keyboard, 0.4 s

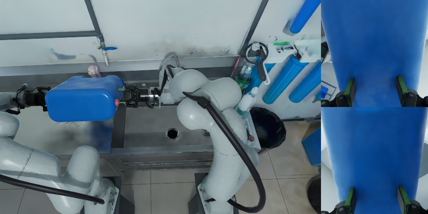R -249 894 632, -100 -3 -2, -1 80 -60, 66. L -579 884 612, 100 2 5, -1 -81 59, 67. Camera 1149, -2 85 53, 100 2 0

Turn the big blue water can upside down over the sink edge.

R> d1 f2 k36 q2 l2 x1 L> d2 r1 k37 e2 l1 x1
